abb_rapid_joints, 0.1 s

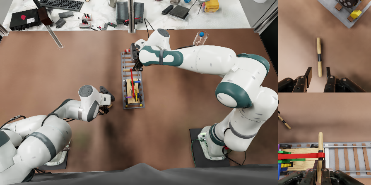R joints 58 18 -13 -113 37 142 -75, 435 -10 205, -2 42 -91, 100 5 0, 9. L joints 17 -36 -91 -159 -68 144 32, 198 210 70, 6 -6 -100, -71 -71 0, 32. Camera -154 -9 1117, 41 -2 -91, -3 -100 2
T_ROB_R: MoveAbsJ [57.9,17.7,-13.5,-112.6,37.0,141.6,-75.2], vmax, fine, tool0;
T_ROB_R: g_MoveTo 9.3;
T_ROB_L: MoveAbsJ [16.7,-36.2,-90.6,-159.1,-67.6,143.9,31.9], vmax, fine, tool0;
T_ROB_L: g_MoveTo 32.5;

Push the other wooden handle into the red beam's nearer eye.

T_ROB_R: g_MoveTo 0.0;
T_ROB_L: MoveAbsJ [18.7,-35.8,-93.4,-158.9,-68.8,145.2,31.6], vmax, fine, tool0;
T_ROB_L: g_MoveTo 32.1;
